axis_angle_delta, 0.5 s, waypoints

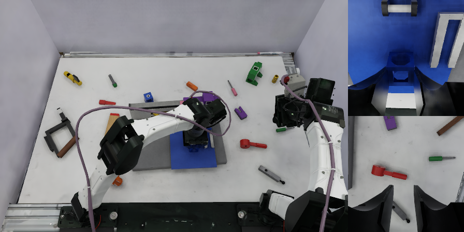R 278 -349 200, 63 13 -77, 19 -98 -1, 30. L 247 -65 64, 25 1 -97, 4 -100 0, 34. Camera -168 9 954, 52 0 -86, -1 -100 0

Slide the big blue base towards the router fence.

right position: 0.0 0.0 0.0; rotation: -0.48 0.86 -0.17 0.1; gripper: 3.0
left position: -0.7 -0.8 0.9; rotation: 0.00 -0.32 0.95 1.6; gripper: 0.0
